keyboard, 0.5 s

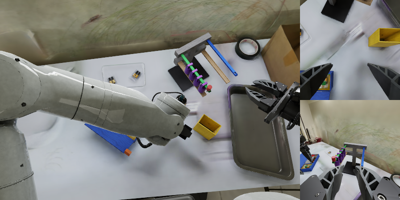R 315 628 273, -69 32 65, 69 1 72, 27. L 81 741 201, 16 96 24, 82 1 -57, 78. Camera 864, 2 94 35, 100 -2 0

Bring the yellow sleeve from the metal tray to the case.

R> d12 r4 w1 e1 L> d112 r2 s3 i5 l4
